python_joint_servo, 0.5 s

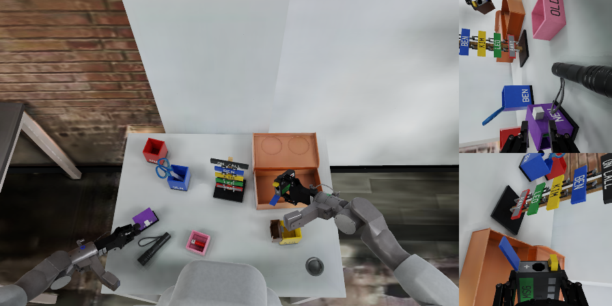R joints 66 86 -87 -116 2 -13 18, 427 -189 154, 53 65 -54, 60 15 78, 56. L joints -30 96 89 -101 41 -28 44, 295 295 71, 55 -77 -33, -34 16 -93, 27. Camera 15 -21 1214, 45 1 -89, 2 -100 0
right.servo_j([1.144, 1.496, -1.521, -2.023, 0.028, -0.222, 0.313])
right.gripper.move(0.056)
left.servo_j([-0.530, 1.667, 1.556, -1.767, 0.709, -0.487, 0.765])
left.gripper.move(0.027)

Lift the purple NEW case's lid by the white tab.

right.gripper.move(0.015)
left.servo_j([-0.530, 1.642, 1.558, -1.758, 0.710, -0.461, 0.766])
left.gripper.move(0.029)
